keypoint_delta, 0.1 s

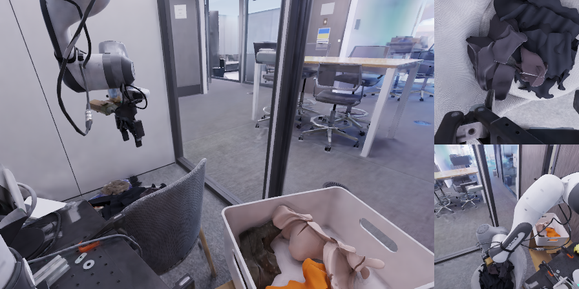R -330 324 735, -1 100 0, -76 -1 65, 88. Camera 545, -1 42 91, 100 3 0

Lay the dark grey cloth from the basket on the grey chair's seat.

R470428486504499500502502498
